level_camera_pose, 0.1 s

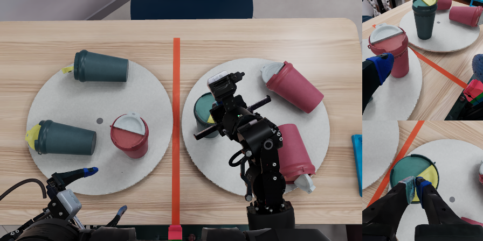R 71 753 305, -27 73 63, 88 -8 47, 0. L -150 747 123, 75 25 61, 63 0 -77, 91. Camera 964, -1 94 34, 100 1 0
R518688326473573563588492547000 L462687281575525561563500423091

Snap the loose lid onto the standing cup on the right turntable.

R517688328475579556589495546000
